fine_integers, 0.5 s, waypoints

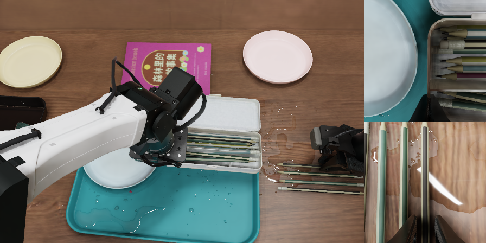R 326 -292 13, 0 48 -88, 100 -4 -2, 18. L 312 61 91, 23 1 -97, -6 -100 -2, 2. Camera 1 -14 729, 52 5 -85, 4 -100 -4
32632,-29196,1325,-19878,-18937,-4822,1775,31220,6124,9148,-31011,925,-3617,203

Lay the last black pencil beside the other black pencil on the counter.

34038,-27528,11231,-20294,-20314,-6987,2650,31218,6131,9146,-30993,916,-3627,0
